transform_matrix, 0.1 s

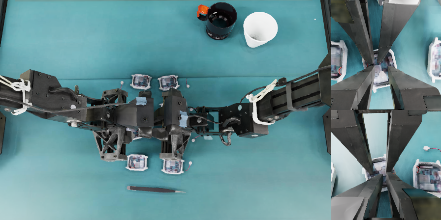R 19 51 21, 3 90 -42, 100 -4 0, 0. L 13 75 20, 1 -39 -92, -100 -2 -1, 14. Camera -161 -9 783, 28 1 -96, 0 -100 -1
right matrix: 0.019 0.999 0.032 0.019 0.424 -0.037 0.905 0.051 0.905 -0.004 -0.425 0.021; gripper: 0.000
left matrix: 0.014 -1.000 0.012 0.013 -0.922 -0.018 -0.386 0.075 0.387 -0.005 -0.922 0.020; gripper: 0.014

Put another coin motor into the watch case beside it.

right matrix: 0.018 0.999 0.031 0.018 0.433 -0.036 0.901 0.051 0.901 -0.003 -0.433 0.027
left matrix: 0.014 -1.000 0.012 0.013 -0.918 -0.017 -0.397 0.073 0.397 -0.005 -0.918 0.036; gripper: 0.020
